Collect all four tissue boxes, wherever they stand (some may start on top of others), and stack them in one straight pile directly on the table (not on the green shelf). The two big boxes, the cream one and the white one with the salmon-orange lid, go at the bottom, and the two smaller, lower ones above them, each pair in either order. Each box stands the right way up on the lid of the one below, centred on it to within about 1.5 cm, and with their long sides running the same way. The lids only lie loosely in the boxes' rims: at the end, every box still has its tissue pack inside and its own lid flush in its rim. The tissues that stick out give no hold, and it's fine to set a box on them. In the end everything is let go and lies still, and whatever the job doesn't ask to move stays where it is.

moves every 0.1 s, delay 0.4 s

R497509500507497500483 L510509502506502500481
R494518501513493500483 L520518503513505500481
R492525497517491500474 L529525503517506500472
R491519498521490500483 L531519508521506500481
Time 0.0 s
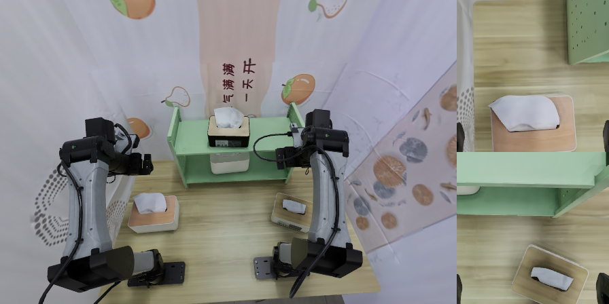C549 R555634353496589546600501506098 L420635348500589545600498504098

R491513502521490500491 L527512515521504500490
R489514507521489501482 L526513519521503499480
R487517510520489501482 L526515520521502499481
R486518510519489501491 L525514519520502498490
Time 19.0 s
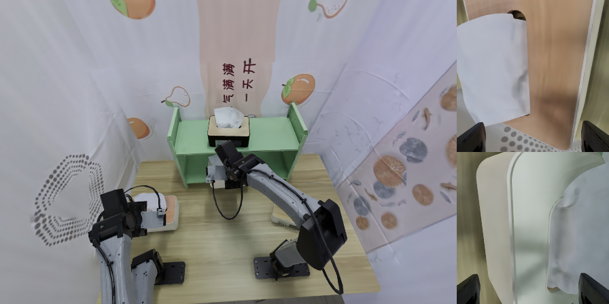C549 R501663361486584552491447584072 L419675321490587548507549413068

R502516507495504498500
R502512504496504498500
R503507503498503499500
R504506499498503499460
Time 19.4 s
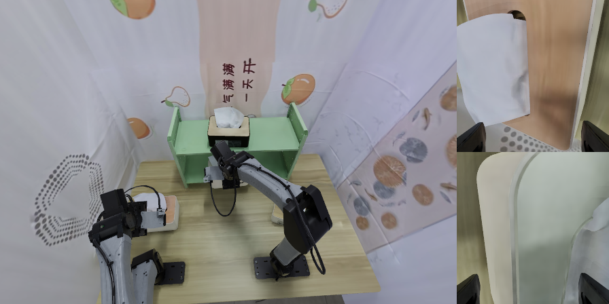C549 R499673364492589545489455589072 L419675321490587548507549413068

R504505498498503500460
R505507496496502499460
R505507496497502499460
R505502492497502499460
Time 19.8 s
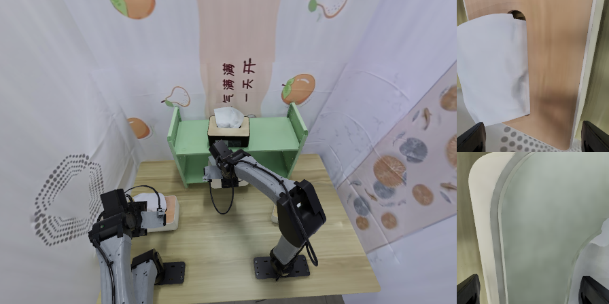C549 R499675366494590543490457589072 L419675321490587548507549413068

R505497488497502499460
R505491482497502499490
R505484476
R506484465
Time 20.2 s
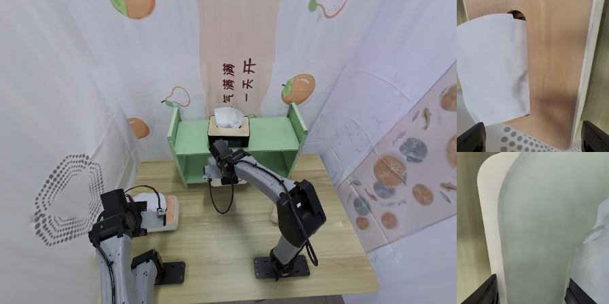C549 R499674367494590544490456589044 L419675321490587548507549413068

R505484457499501500460
R503484454502500501460
R502482456504500502460
R501481461507501504460
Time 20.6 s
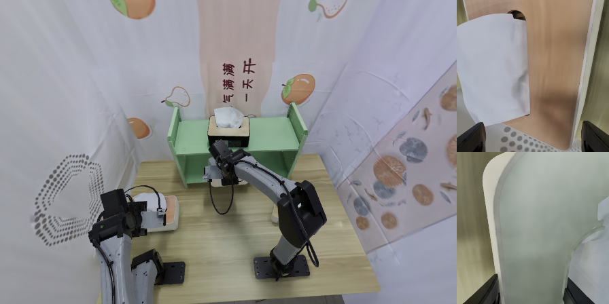C549 R499674365495590542492457590042 L419675321490587548507549413068

R499480466509502506490
R496491473510503507490
R493501480511504508490
R491508488511504507490
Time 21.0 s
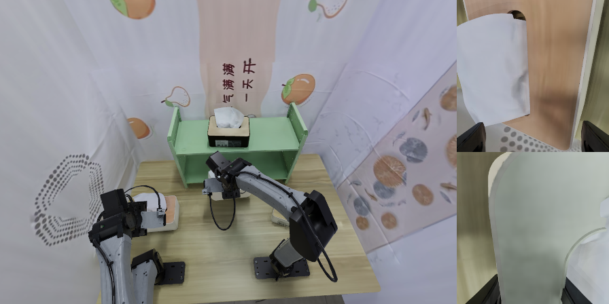C549 R500675348497594534489466593040 L419675321490587548507549413068

R489504497511504508490
R486497504513504510490
R485492508514503511490
R485491508514503511490
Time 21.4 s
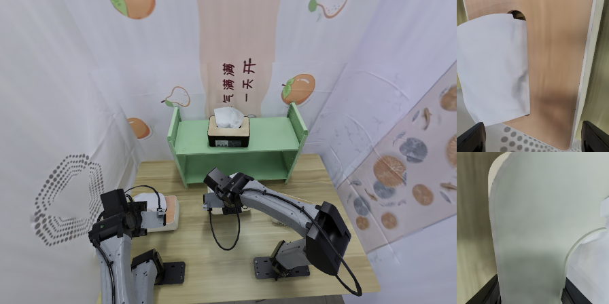C549 R501679334496595532489468594040 L419675321490587548507549413068

R487489508513502510490
R488488509513502509490
R489487510512502508490
R489487510512502508490
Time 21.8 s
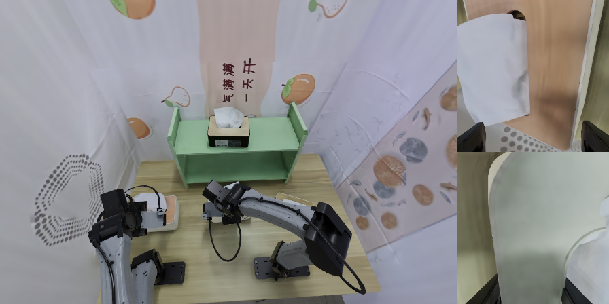C549 R500686330496595531491469595040 L419675321490587548507549413068

R489487510512501508490
R489488509512501508490
R490487510511501508490
R490487510510501507490
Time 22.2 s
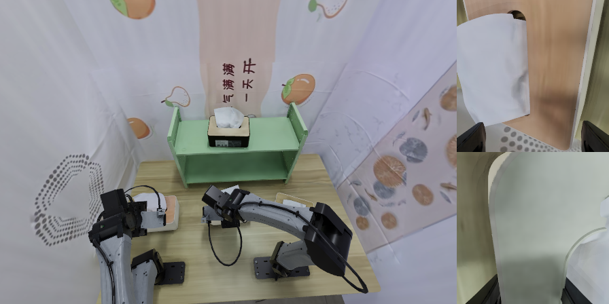C549 R499689327494595532493468594040 L419675321490587548507549413068

R489487511510501507490
R489487511510501507490
R489487511509501507490
R490487511509500507490
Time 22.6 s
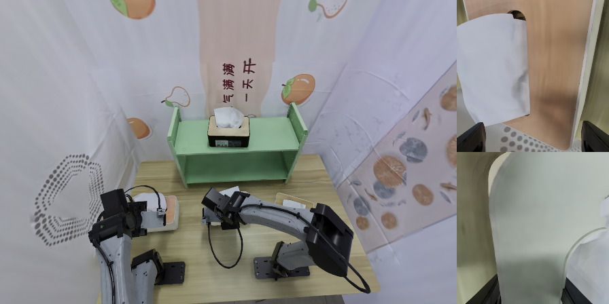C549 R499689327494594534493466594040 L419675321490587548507549413068

R490487510508500507490
R491488509507500506490
R494490507506500504490
R498494505504500501490
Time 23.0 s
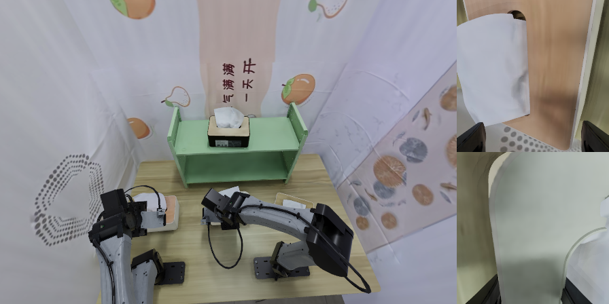C549 R499689327494594535494465594040 L419675321490587548507549413068

R500497503
R501499501
hold
hold
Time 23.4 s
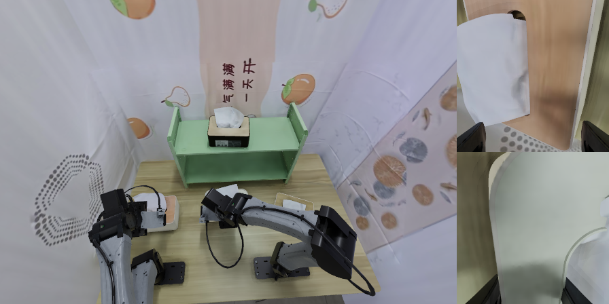C549 R496687329488591540496459591040 L419675321490587548507549413068

hold
R497503499493500496490
R494507499487499491490
R493511499486499490490 L504509501494501497500
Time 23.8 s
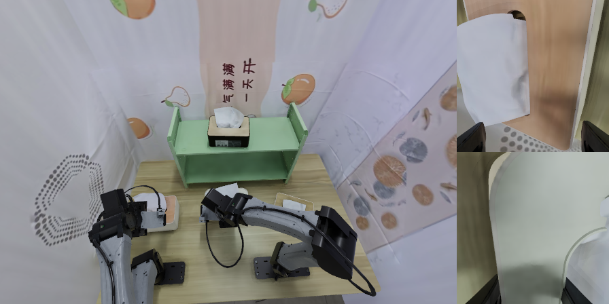C549 R496686329488590542497458591040 L419675321490587548507549413068

R494515496486499491490 L507518502488501494500
R501513493489499493490 L508525502482502492500
R505509492491499495490 L507527502481500491500
R504505494493499497490 L504522502483499493500
R503503495494499498490 L503517503485499494500
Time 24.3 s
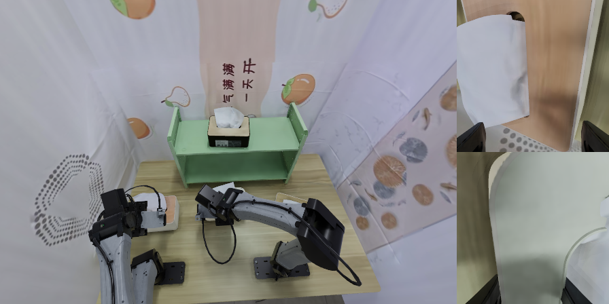C549 R493688331494593536494463593040 L420677321492589546507546412068

R503503495494499498490 L502514503486500495500
R502504495494499498490 L501513503486500495500
R503504495495500498518 L501508501491500497500
R503505495496500498518 L501503499495500498500
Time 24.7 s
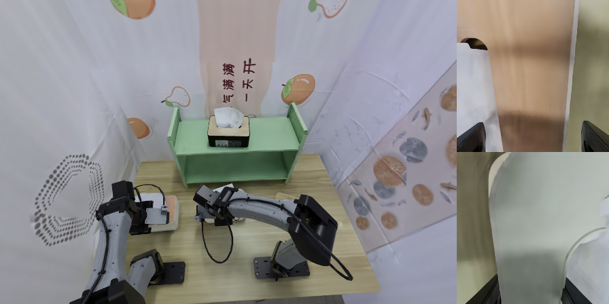C549 R494690330497594533492467594040 L422687322503597524508524403068

R503503495498499499517 L502503496497500499460
R507506492497499498500 L502502495497500499460
R509504491498499499500 L502502496497500500460
R509500490498499500500 L502502496497500500460
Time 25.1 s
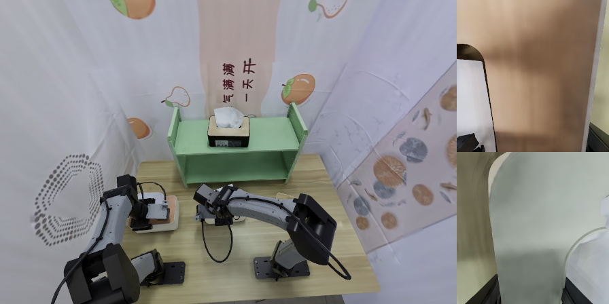C549 R494690330498595530492470595040 L422690324508599512509512401068

R509492489501499504500 L502497496497500500460
R510487487502499506500 L501493497498500500460
R520485488501501504500 L501484496
R531487491499503500500 L501475496
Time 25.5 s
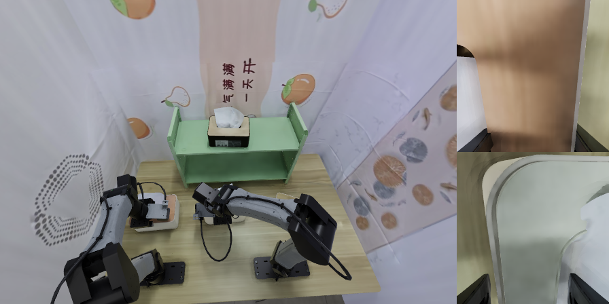C549 R492688330495595532492468594057 L422691324508599512509511401049

R543494492497505496505 L504462497
R551498493496506495505 L505452502502500500490
R551499492496505495500 L507451503504499500490
R551504489495504494500 L515453501504499499490
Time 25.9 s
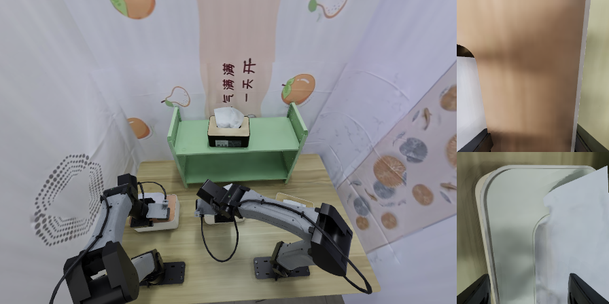C549 R492679331485591538496461592057 L422690324508599511509510401049

R550509487494503494500 L525457498502499498490
R549512486493503494500 L531457497502498498490
R549514484493503495506 L535460498503497498490
R546515483493503496506 L537465499504495498490
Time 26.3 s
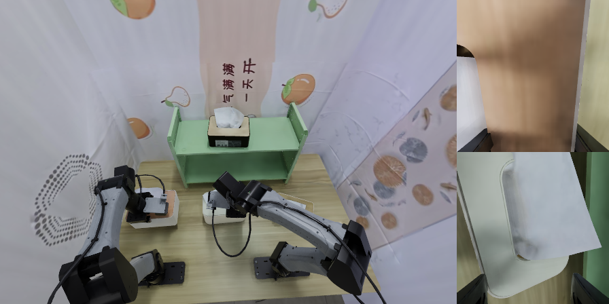C549 R505670333486589544506457590061 L424679324508599509507508401049

R544517481492502496500 L539469500504494498490
R528519482491499497500 L525477501504493499490
R525521482491499497500 L525479503505492499490
R527523481491500498500 L529482505505492499490
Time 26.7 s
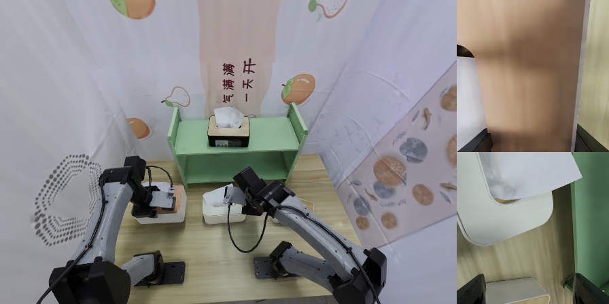C549 R521667335492588548513454588065 L434669325510599507503507400049

R535524481492502499500 L538481507505495499490
R525521482493500499500 L528482508506494498490
R521523482493499500500 L527483510507492498490
R520526482493498500500 L530484511507492498490
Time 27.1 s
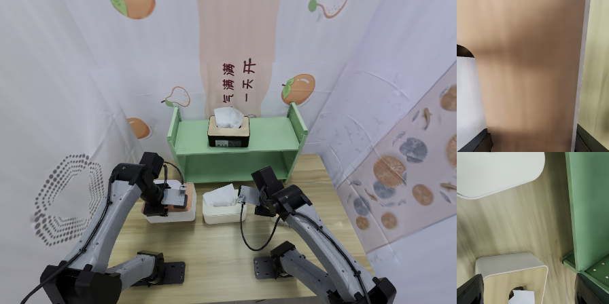C549 R533666334497587549517452586067 L445664324511599507504506400050

R530528481493502501500 L540484512508495497490
R517526484493499502500 L531485513508495496490
R513527486494497502500 L531485515509494496490
R513529486496497503500 L534485515509494496490
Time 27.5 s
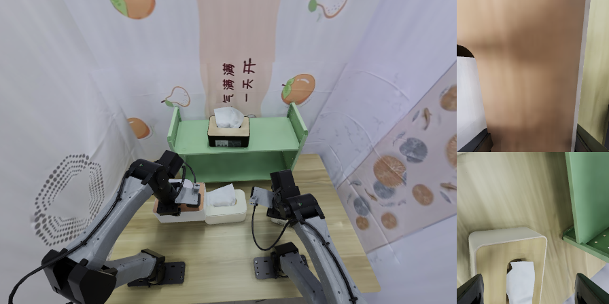C549 R543666332502586552522449583067 L455663323511599506504505400050

R522532484497501503500 L543485515509495496490
R512526489498498503500 L534485515509495495490
R505526494498494504500 L534486516510494494490
R502526497499492505500 L534486515510494494490
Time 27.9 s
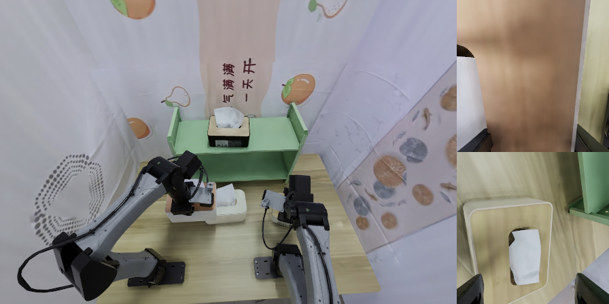C549 R554669329509586550528449582067 L465662324510599505504505400050

R506528495499495505500 L537487515509496495490
R503526496499494505500 L536487515509497494490
R495522499500492506500 L530487516509496494490
R489518501500492507500 L525487515509496494490
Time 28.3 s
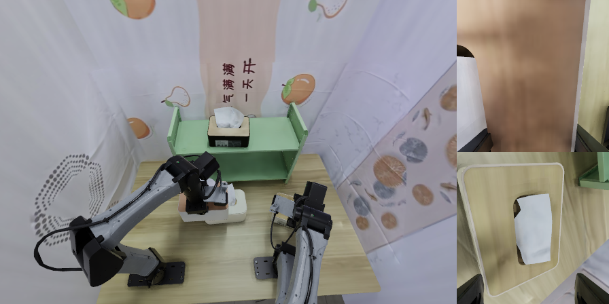C549 R565674325516586548533449580067 L477663324510599506505505400050

R487517502499494507500 L521487514509496494490
R486517501499495508500 L519487514509497494490
R487517500498496508500 L517486514509497494490
R487518499498497508500 L516485514509498494490
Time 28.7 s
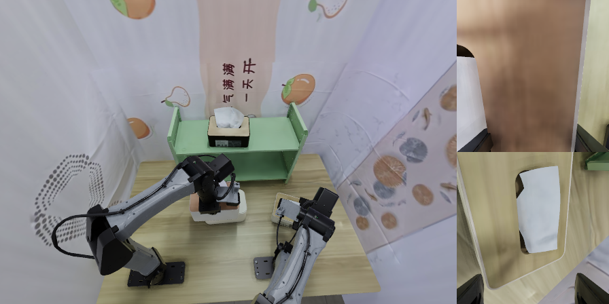C549 R570677323518586549532448579067 L487664325510599506505506400050

R489514499498497507500 L516484515509498494490
R493508500499499504500 L516485515509498494490
R496503500 L515485514509498494490
R498502500 L512484514509498494490
